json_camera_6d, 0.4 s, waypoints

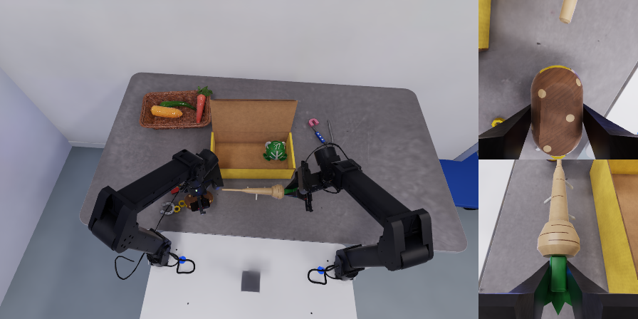R 168 111 937, -67 34 66, 2 -88 48, 19. L -141 137 951, -2 52 86, 27 83 -49, 56. Camera 957, 2 -50 -86
{"right": {"position": [0.168, 0.111, 0.937], "rotation": [-0.740, -0.335, -0.584, 0.020, -0.878, 0.479], "gripper": 0.019}, "left": {"position": [-0.141, 0.137, 0.951], "rotation": [0.962, -0.223, 0.157, 0.272, 0.827, -0.493], "gripper": 0.056}}

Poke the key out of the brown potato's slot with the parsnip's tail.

{"right": {"position": [0.157, 0.051, 0.924], "rotation": [-0.763, -0.366, -0.532, 0.037, -0.847, 0.530], "gripper": 0.000}, "left": {"position": [-0.145, 0.134, 0.947], "rotation": [0.726, -0.568, 0.387, 0.685, 0.642, -0.344], "gripper": 0.016}}
